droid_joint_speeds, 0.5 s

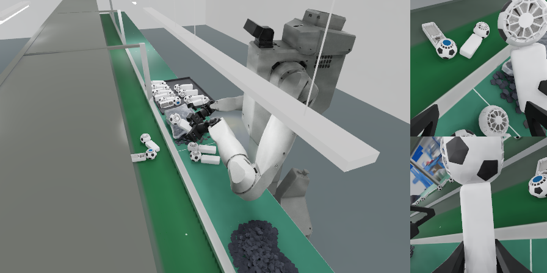R joints 30 -26 -7 120 -55 -30 25, 425 -211 167, 71 68 -19, 44 -64 -63, 28. L joints 45 42 -85 -126 82 8 -50, 433 -82 199, 65 -56 -52, -51 -82 25, 85. Camera 471 1087 965, -9 -82 -56, -99 11 0

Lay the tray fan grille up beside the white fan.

[0.00, 0.18, 0.14, 0.06, 0.05, 0.04, -0.09, 1.00, -0.15, 0.02, 0.12, -0.06, -0.26, -0.23, 0.05, 0.04]
